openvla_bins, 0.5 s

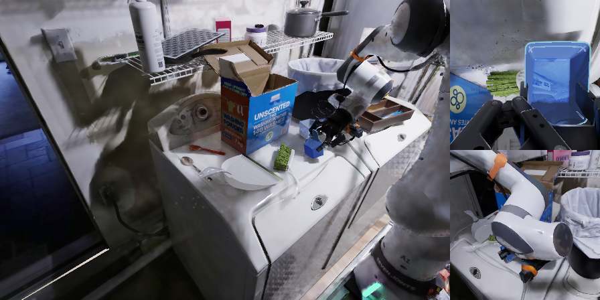R 345 -17 899, -69 72 9, 43 51 -74, 57. Camera 567, 1 -81 -59

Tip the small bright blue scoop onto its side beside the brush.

128 127 128 128 127 129 48
